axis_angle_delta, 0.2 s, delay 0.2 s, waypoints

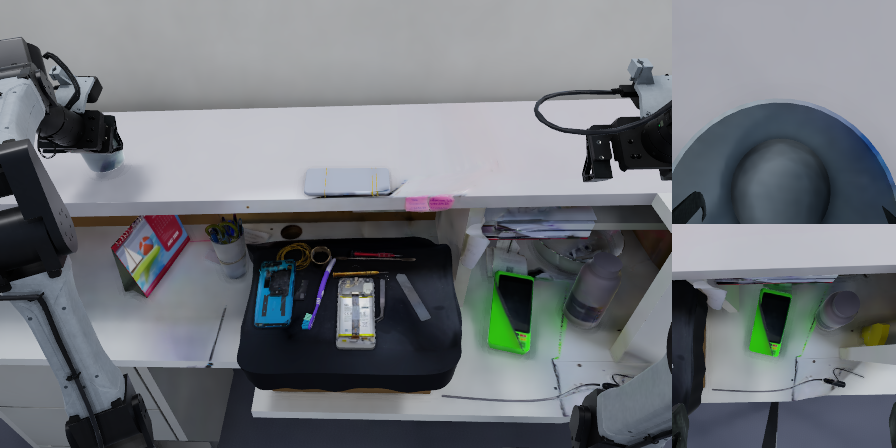R 272 -356 485, 50 -2 -87, -1 -100 1, 98. L 471 475 410, 66 0 -75, -1 -100 -1, 73. Camera -253 -3 872, 74 5 -67, 4 -100 -3

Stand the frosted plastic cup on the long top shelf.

right position: 0.0 0.0 0.0; rotation: 0.08 -0.97 -0.23 0.1
left position: 0.0 0.1 -2.3; rotation: -0.47 0.83 0.30 2.9; gripper: 6.7
